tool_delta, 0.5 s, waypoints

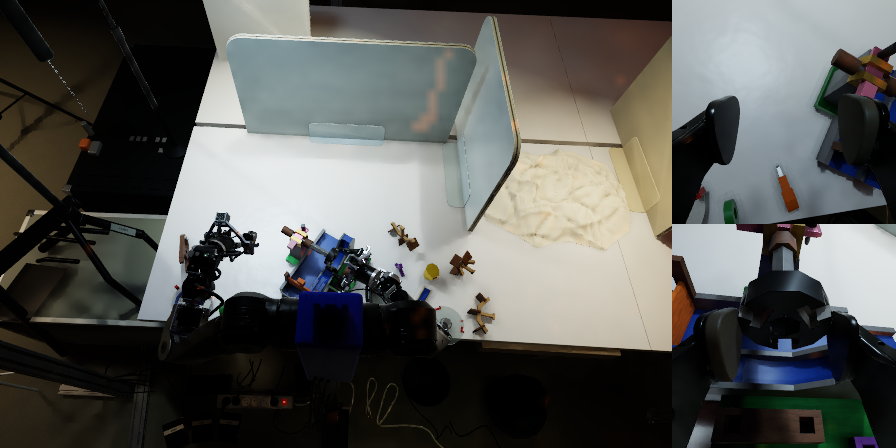R 8 1156 511, -80 23 55, 53 -14 84, 58. L -263 1040 529, 22 72 66, 98 -18 -13, 70. Camera 1278, 1 88 48, 100 -1 0

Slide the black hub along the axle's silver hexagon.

R502499512500499499486 L500500500
